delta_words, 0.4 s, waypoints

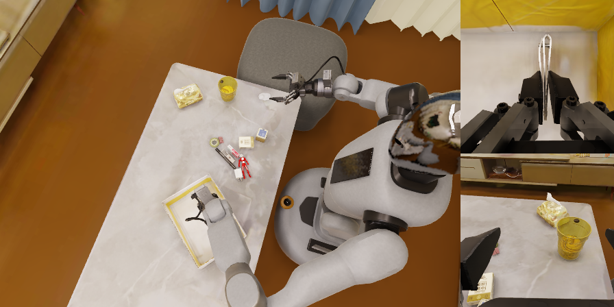R 179 1096 652, -95 28 15, 15 1 99, 98. L -103 1300 225, -23 91 34, 84 1 55, 10. Camera 1360, 1 95 31, 100 -1 0

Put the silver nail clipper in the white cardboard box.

R right 0 L left 10 down 20 away 1 tipaway 0 close 10
